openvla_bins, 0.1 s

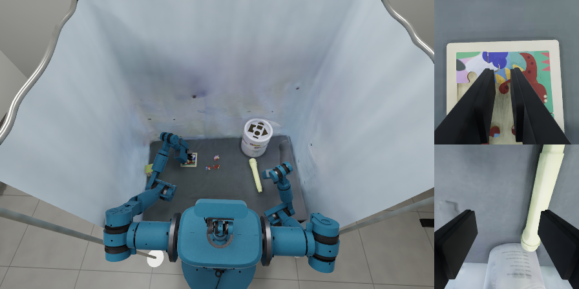R 327 190 1352, -4 27 96, -99 13 -8, 54. L -184 93 1521, 41 47 78, -1 86 -51, 13. Camera 1382, 0 -51 -86

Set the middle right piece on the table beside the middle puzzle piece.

128 128 128 128 128 128 192 129 128 128 128 128 128 39
